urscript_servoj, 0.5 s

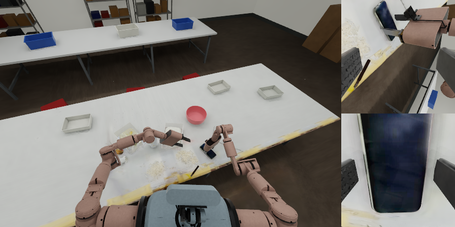R joints -43 86 75 -61 14 106 -27, 541 -268 34, 1 0 -100, 62 -78 0, 81. L joints -146 -79 163 -85 -76 44 -65, 500 -41 221, 7 -82 -57, 5 -57 82, 82. Camera -49 70 1206, 65 1 -76, 3 -100 2
servoj([-0.7469, 1.4965, 1.3076, -1.0669, 0.2531, 1.8480, -0.4671]) # right
rq_move(3) # right
servoj([-2.5493, -1.3852, 2.8424, -1.4921, -1.3297, 0.7622, -1.1315]) # left
rq_move(1) # left

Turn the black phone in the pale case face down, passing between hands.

servoj([-0.7632, 1.4970, 1.3066, -1.0408, 0.2486, 1.8081, -0.4706]) # right
rq_move(0) # right
